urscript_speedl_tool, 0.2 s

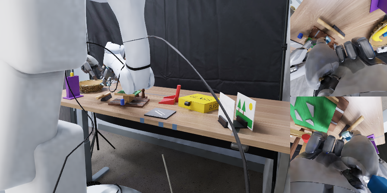R -215 225 1236, -32 94 13, -42 -2 -91, 27, tips -45 -150 234, -45 -187 236, -20 -146 137, 1 -147 132, 19 -153 122. L -273 195 1267, 29 94 -17, 35 6 93, 42, tips -37 144 234, -36 195 235, -8 146 136, 12 148 131, 31 154 121. Camera 336, 0 23 97, 100 -1 0

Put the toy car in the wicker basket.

speedl(in_tool([-0.001, 0.001, -0.002, -0.01, 0.00, -0.01]), a=5) # right
rq_move(255) # right
set_thumb([0.000, 0.000, 0.000]) # right
set_index([0.000, 0.000, 0.000]) # right
set_middle([0.000, 0.000, 0.000]) # right
set_ring([0.000, 0.000, 0.000]) # right
set_little([0.000, 0.000, 0.000]) # right
speedl(in_tool([-0.010, 0.005, 0.035, 0.08, 0.03, 0.08]), a=5) # left
rq_move(136) # left
set_thumb([0.000, 0.000, 0.000]) # left
set_index([0.000, 0.000, 0.000]) # left
set_middle([0.000, 0.000, 0.000]) # left
set_ring([0.000, 0.000, 0.000]) # left
set_little([0.000, 0.000, 0.000]) # left
